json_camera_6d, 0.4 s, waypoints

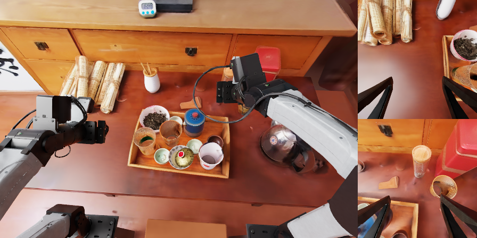R 187 -99 676, 2 -21 98, 100 -3 -2, 88. L -281 29 637, 6 -8 99, 100 6 -6, 88. Camera 709, -1 -53 -85
{"right": {"position": [0.187, -0.099, 0.676], "rotation": [-0.032, -0.978, -0.207, 0.999, -0.028, -0.024], "gripper": 0.088}, "left": {"position": [-0.281, 0.029, 0.637], "rotation": [0.059, -0.995, -0.084, 0.996, 0.064, -0.055], "gripper": 0.088}}

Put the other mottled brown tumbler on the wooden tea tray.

{"right": {"position": [0.276, -0.118, 0.705], "rotation": [0.257, -0.907, -0.333, 0.913, 0.341, -0.225], "gripper": 0.088}, "left": {"position": [-0.281, 0.029, 0.637], "rotation": [0.059, -0.995, -0.085, 0.996, 0.064, -0.055], "gripper": 0.089}}
